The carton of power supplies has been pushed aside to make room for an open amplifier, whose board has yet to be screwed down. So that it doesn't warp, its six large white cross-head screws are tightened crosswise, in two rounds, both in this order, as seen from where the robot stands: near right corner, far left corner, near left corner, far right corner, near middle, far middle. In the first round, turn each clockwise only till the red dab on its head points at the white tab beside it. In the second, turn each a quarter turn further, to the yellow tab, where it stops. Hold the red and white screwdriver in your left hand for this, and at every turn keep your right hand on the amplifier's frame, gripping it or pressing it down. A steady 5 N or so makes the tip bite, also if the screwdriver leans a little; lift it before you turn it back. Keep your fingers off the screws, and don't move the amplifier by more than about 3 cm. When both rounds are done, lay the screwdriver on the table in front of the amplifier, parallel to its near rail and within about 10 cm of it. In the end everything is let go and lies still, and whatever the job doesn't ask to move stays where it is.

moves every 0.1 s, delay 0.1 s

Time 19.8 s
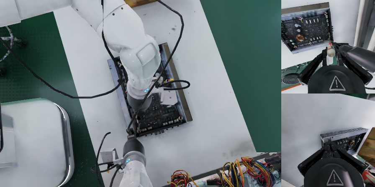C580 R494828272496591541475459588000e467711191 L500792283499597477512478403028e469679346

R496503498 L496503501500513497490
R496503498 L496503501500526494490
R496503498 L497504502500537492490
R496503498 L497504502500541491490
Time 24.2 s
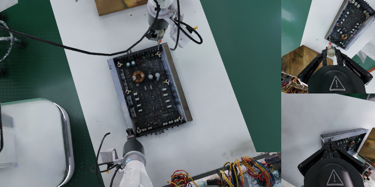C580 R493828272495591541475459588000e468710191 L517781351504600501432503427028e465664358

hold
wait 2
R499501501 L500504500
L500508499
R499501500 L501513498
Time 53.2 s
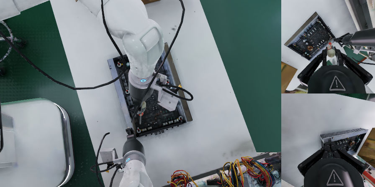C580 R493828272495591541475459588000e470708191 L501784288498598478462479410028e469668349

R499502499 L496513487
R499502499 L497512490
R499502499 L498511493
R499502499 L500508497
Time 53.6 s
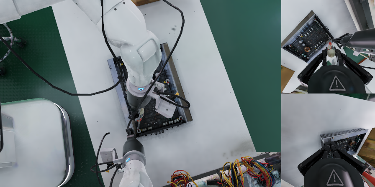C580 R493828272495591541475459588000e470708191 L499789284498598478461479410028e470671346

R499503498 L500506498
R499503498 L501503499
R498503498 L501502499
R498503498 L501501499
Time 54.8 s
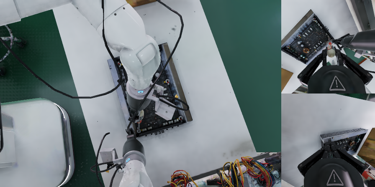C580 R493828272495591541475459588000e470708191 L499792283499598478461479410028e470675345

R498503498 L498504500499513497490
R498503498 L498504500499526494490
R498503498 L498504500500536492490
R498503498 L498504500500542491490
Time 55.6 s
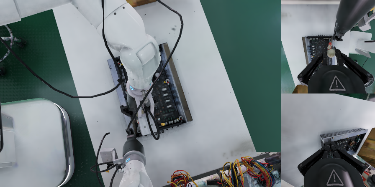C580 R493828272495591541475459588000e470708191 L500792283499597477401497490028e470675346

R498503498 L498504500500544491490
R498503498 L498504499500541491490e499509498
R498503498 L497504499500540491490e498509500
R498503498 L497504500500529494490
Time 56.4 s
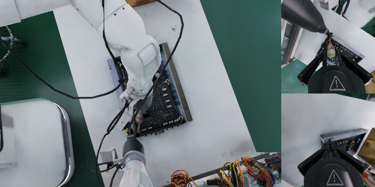C580 R493828272495591541475459588000e470708191 L500792283499597478424514564028e470676345

R498503498 L501479507501492502490
R498503498 L504473518502482503490
R498503498 L506474528504473504490
R498503498 L510482541505467505490
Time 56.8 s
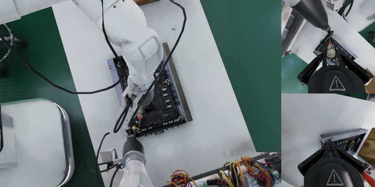C580 R493828272495591541475459588000e470708191 L501783289499598481410508542028e469671348

R498503498 L512490550504463506490
R498503498 L513495558505460505490
R498503498 L513495558505459504490
R499502499 L514497557505460504490
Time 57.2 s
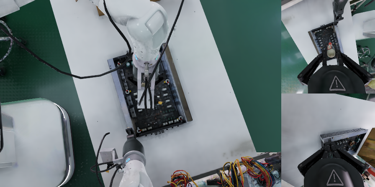C580 R493828272495591541475459588000e470708191 L506780307501599486400500494028e467667354

R499501499 L515499559505460503490
R500501499 L514501558505460502490
R500500500 L513503558505460502490
L513504557504460501490
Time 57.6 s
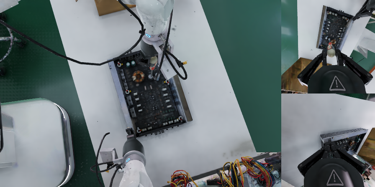C580 R493828272495591541475459588000e470708191 L512780330502600494420498440028e465665358

L513504555504461500490e498497503
L509504542503471500490e500497501
L507501527502481499490
L504500509501491499490
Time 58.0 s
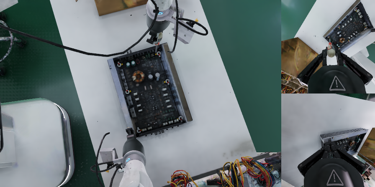C580 R493828272495591541475459588000e470708191 L516782349503600500457502410028e465664359

L502500504
L502500502
hold
hold
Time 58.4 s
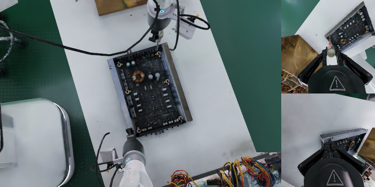C580 R493828272495591541475459588000e470708191 L517782351503600501462502408028e465664358

hold
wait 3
L501504499
R500501499 L502508499
L502513499
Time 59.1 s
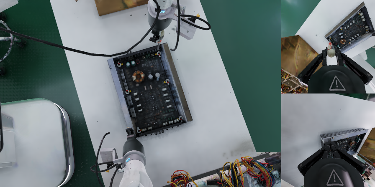C580 R493828272495591541475459588000e470708191 L517782351504600501462503408028e465665358

L503517499
R499501499 L502515499
R499502499 L501512499
R499502499 L501507500
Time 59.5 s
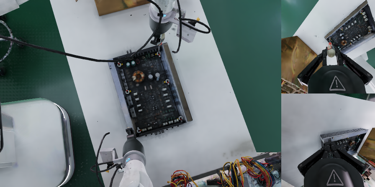C580 R493828272495591541475459588000e470708191 L518788351503600501462503408028e466668355

R499502499 L501505500
R499502499 L501503500
R499503498 L500502499
R499503498 L499502499
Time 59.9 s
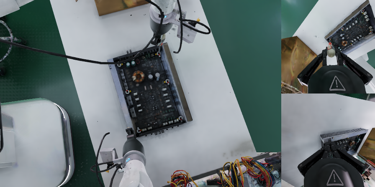C580 R493828272495591541474459588000e470708191 L519790351504600502462503408028e467670354

R498503498 L499503500
R498503498 L499504500
R498503498 L499504501
R498503498 L498504500
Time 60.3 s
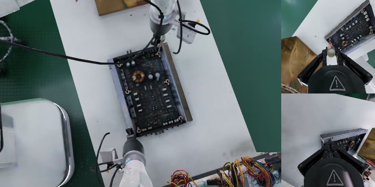C580 R493828272495591541474459588000e470708191 L519791351504600501461503408028e467670355

R498503498 L496505500
R498503498 L496505501500507500490
R498503498 L496504501500513501490
R498503498 L496504501501525501490
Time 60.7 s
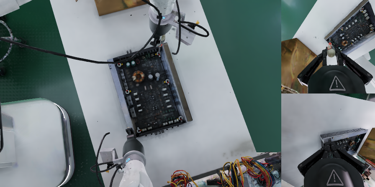C580 R493828272495591541475459588000e470708191 L519791350504600501455503411028e466670356

R498503498 L496505501501535501490
R498503498 L497505502501540501490
R498503498 L497505502502541502490
R498503498 L496505502502543502490
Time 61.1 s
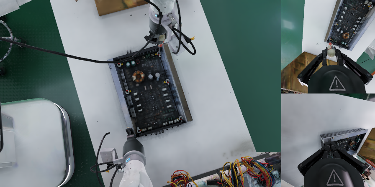C580 R493828272495591541475459588000e470708191 L519791350504600500416504446028e466671356

R498503498 L496505502502543501490
R498503498 L496505502502542501490
R498503498 L496505502502543501490
R498503498 L497505502502541501490
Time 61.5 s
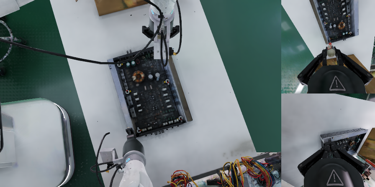C580 R493828272495591541475459588000e470708191 L519791350504600500400504509028e466671355

R498503498 L497505502502539501490
R498503498 L497505502501528501490
R498503498 L497505501501517501490
R498503498 L498502500500507501490
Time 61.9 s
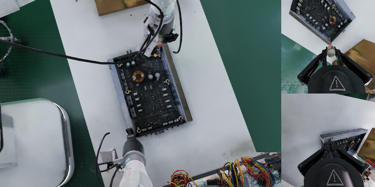C580 R493828272495591541475459588000e470708191 L519791350504600501417503555028e467671354

R498503498 L499500500
R498503498 L498492499500498501490
R498503498 L497483499500496501490
R498503498 L493476498499488501490
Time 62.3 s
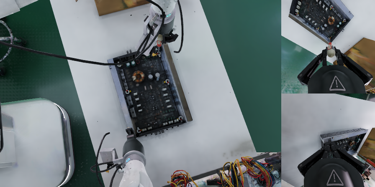C580 R493828272495591541475459588000e470708191 L519789350503600501418502557028e467670354

R498503498 L487474499499479502490
R499502499 L472480494499470503490
R499501499 L462486491499462504490
R500501499 L452495490499458506490
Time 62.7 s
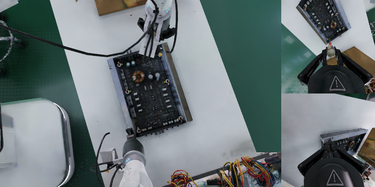C580 R493828272495591541475459588000e470708191 L509780347499600500401499516028e463664361

R500500500 L451498491499456506490
L451503490500458505490
L453505491501460505490
L467505493501471504490e490493511
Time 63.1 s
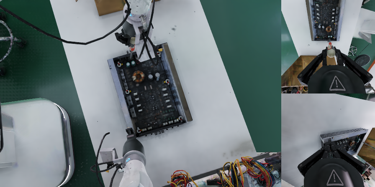C580 R493828272495591541475459588000e470708191 L493780343493600498409493460028e458662369

L477504496501482503490e495492505
L491501498500491501490
L496500499
hold
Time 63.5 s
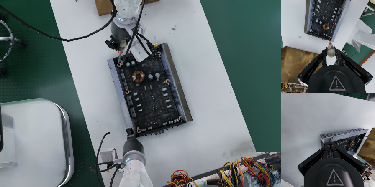C580 R493828272495591541475459588000e470708191 L485782342490599497421490440028e455660371

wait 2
L500504499
R500501499 L500508499
L499514499
L499517499
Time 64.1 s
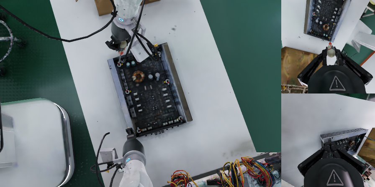C580 R493828272495591541475459588000e470708191 L485784342490599496421490440028e455661372

R499501499 L499515499
R499502499 L499512499
R499502499 L499508499
R499502499 L499505499
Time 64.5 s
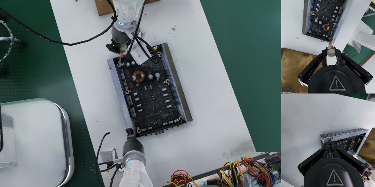C580 R493828272495591541475459588000e470708191 L485789341490599496421490440028e456664371

R499502498 L500502500
R499503498 L500502500
R498503498 L499503501
R498503498 L499504500
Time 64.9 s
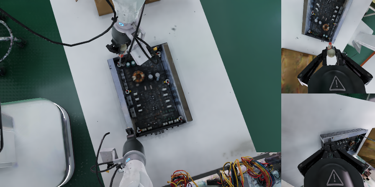C580 R493828272495591541474459588000e470708191 L485790341490599496421490439028e456665371

R498503498 L499504500
R498503498 L499503500
R498503498 L497504501
R498503498 L495505501
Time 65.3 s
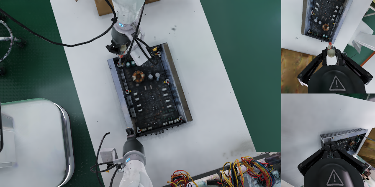C580 R493828272495591541474459588000e470708191 L485791341490599496421490440028e456666371

R498503498 L496504501500507500490
R498503498 L497503501499513500490
R498503498 L497503501498526500490
R498503498 L498503501497537500490
